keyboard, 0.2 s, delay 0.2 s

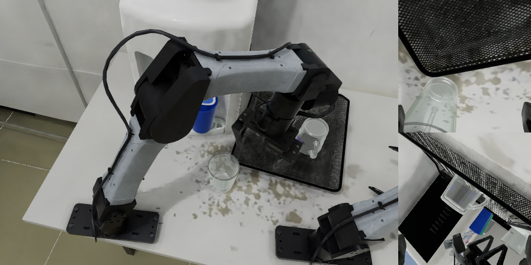R 422 627 342, -62 38 69, -40 60 -69, 98. L 138 614 382, -18 98 -7, 81 11 -57, 98. Camera 719, 0 82 58, 100 0 0

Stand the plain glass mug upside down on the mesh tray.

L> a13 f2 k3 j1
